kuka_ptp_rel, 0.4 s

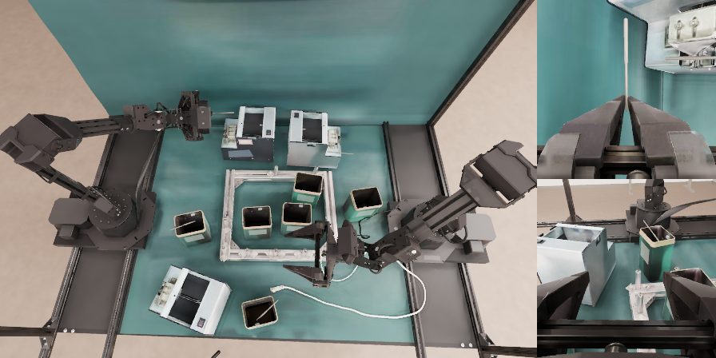R joints 33 0 48 47 -52 -27, -127 -44 217, 5 99 -11, 100 -5 -3, 69. L joints 55 -7 47 62 -5 -1, 336 218 140, 60 -51 -61, -74 -7 -67, 1. Camera -315 4 979, 45 1 -89, 4 -100 1

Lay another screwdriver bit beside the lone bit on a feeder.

R: PTP_REL {A1 3.15, A2 7.51, A3 0.11, A4 -6.06, A5 -5.78, A6 7.64}
R: GRIP(69.8)
L: PTP_REL {A1 0.00, A2 2.80, A3 0.17, A4 -16.28, A5 -3.02, A6 19.99}
L: GRIP(0.0)
